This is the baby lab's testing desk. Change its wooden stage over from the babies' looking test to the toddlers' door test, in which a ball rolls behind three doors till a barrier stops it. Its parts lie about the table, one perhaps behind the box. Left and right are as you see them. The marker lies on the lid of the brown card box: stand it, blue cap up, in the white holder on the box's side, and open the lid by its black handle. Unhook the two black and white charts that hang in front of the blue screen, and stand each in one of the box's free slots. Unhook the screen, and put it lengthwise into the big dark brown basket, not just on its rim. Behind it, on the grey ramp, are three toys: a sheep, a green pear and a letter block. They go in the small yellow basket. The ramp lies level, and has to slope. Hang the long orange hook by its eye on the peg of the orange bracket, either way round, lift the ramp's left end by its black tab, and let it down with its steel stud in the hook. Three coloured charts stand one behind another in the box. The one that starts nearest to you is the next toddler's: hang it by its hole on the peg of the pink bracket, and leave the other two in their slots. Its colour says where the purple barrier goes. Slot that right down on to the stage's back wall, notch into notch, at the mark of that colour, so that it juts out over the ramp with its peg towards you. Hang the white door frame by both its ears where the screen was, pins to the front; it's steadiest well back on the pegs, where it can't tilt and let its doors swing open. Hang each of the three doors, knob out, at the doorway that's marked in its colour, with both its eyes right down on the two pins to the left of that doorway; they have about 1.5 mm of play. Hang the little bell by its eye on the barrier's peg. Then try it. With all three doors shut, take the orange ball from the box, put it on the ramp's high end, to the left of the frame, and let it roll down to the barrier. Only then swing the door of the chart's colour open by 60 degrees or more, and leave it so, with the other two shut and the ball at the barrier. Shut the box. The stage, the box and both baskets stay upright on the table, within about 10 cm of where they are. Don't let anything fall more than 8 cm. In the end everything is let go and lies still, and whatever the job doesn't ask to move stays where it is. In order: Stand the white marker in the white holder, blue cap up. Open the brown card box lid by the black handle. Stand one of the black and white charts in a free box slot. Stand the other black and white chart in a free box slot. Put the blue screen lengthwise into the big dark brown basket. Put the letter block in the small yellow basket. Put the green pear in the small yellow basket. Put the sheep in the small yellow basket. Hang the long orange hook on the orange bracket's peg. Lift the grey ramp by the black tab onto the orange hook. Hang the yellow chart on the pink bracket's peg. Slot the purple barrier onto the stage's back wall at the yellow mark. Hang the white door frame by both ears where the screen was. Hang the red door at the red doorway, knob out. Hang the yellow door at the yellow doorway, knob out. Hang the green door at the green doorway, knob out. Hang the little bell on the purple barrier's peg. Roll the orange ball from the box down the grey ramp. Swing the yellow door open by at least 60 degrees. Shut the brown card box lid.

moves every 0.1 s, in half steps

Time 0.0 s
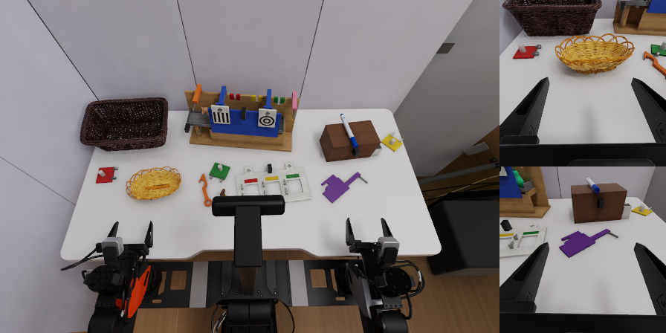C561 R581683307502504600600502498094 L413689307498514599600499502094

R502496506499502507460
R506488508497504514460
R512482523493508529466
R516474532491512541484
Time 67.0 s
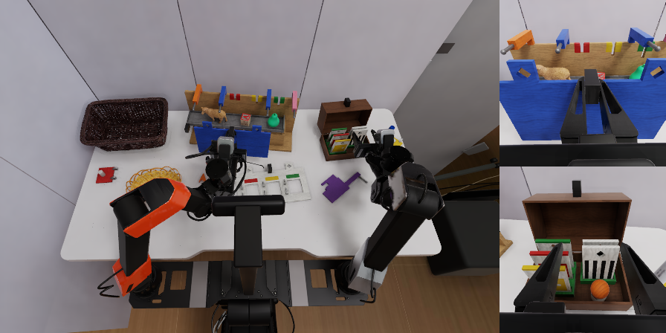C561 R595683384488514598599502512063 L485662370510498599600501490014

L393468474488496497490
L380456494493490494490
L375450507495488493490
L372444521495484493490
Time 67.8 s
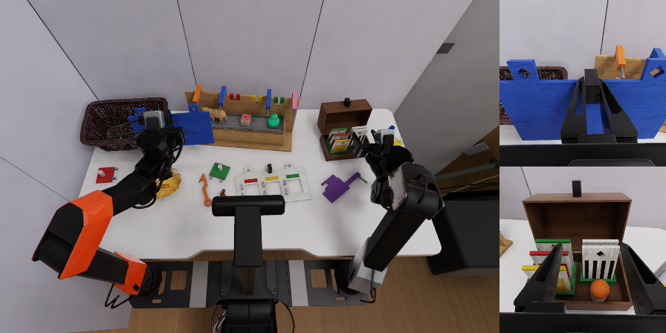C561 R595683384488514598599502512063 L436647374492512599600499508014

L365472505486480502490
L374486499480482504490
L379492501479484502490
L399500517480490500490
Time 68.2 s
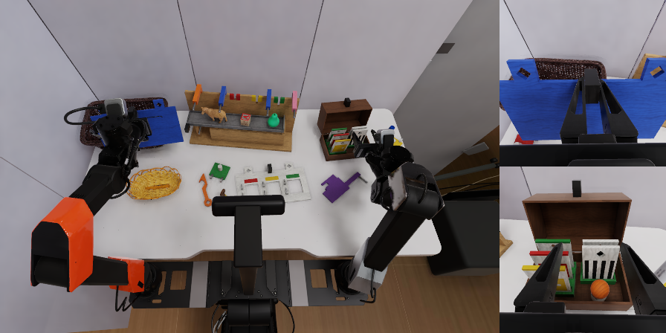C561 R595683384488514598599502512063 L412645375482525595598503518014

L412504533480494500490
L424508561484498498490
L426512581486500497490
L429518599488504497490
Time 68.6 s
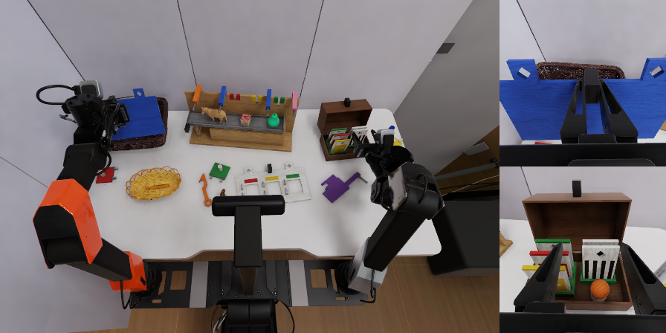C561 R595683384488514598599502512063 L398643386483532593598503517014

L429524610491508495490
L441532601493506494490
L450538586493504494490
L471546560494504496490
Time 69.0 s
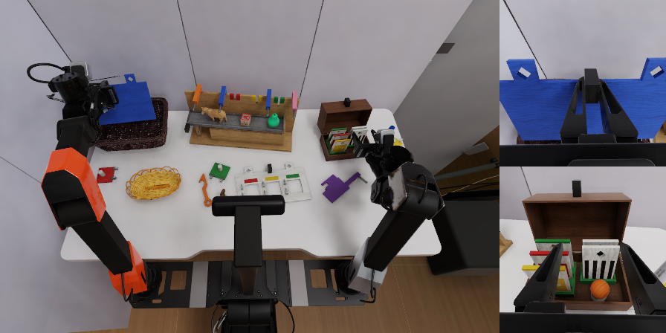C561 R595683384488514598599502512063 L389644401488534593599500513014

L477546538
L492542517
L498534505
L501520502
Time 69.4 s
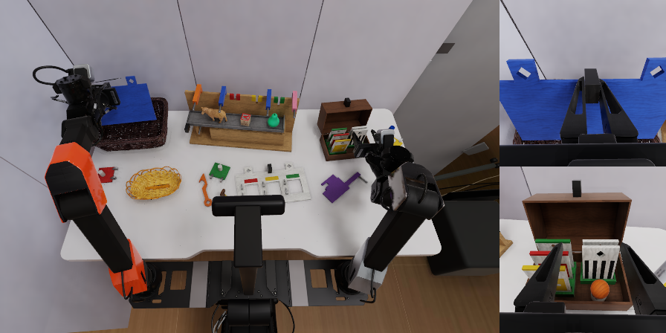C561 R595683384488514598599502512063 L386651405488535593599500513014

L500510500
L498506501
L498506501
L500506500
L501506502
L500506500
L500504500
L500504500
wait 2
L500516504496502500490
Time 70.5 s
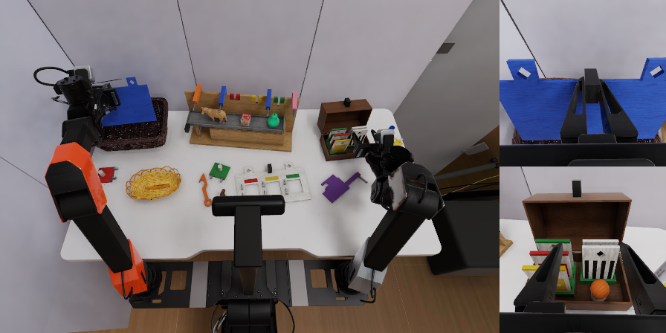C561 R595683384488514598599502512063 L386652405489536593599500512014

L499526509491502499490
L497550514480500498490
L497568519472500496490
L496572521471500497490
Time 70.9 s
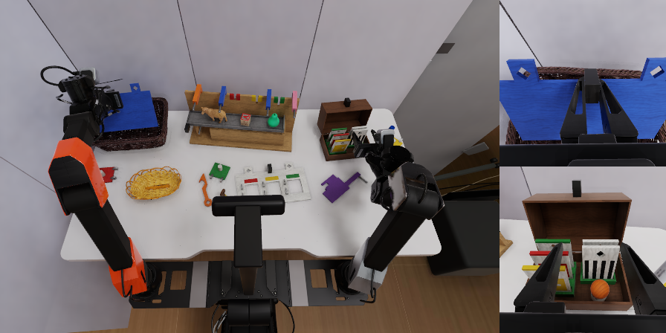C561 R595683384488514598599502512063 L386659407489546588599499512014

L496572521473500498490
L498564520478500499490
L498558516480500498490
L501544513486502497490
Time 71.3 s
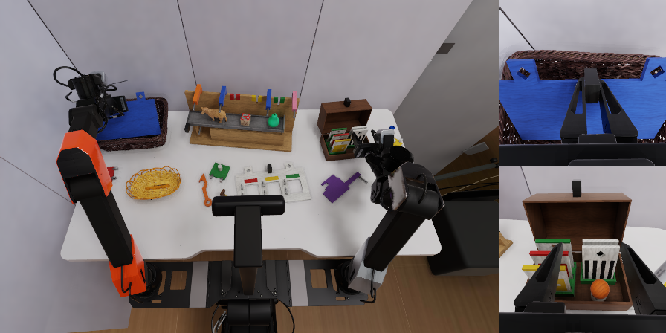C561 R595683384488514598599502512063 L385672410491561579599500512014

L500532511491502499490
L500516506
L502504504
hold
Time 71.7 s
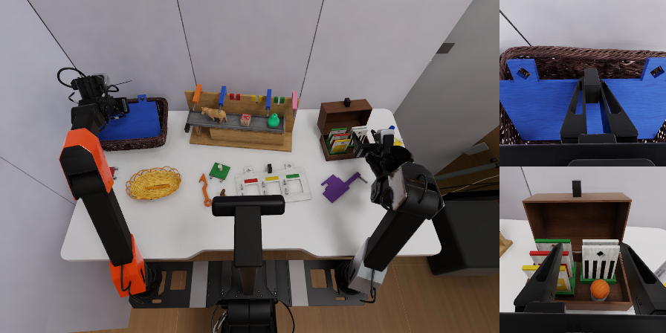C561 R595683384488514598599502512063 L385675411491563577599500512014

hold
hold
hold
L502500499500500500522
L502500499500500500522
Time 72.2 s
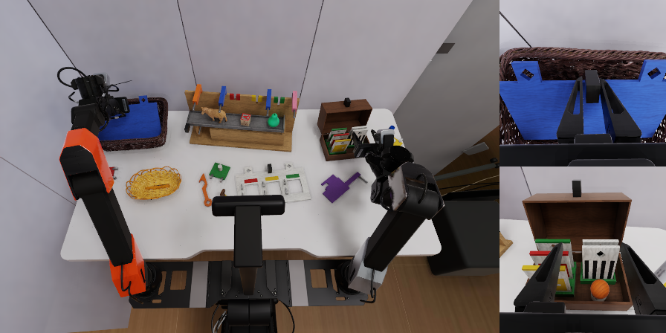C561 R595683384488514598599502512063 L385675412491563577599500512018

L502500499500500500516
hold
hold
hold
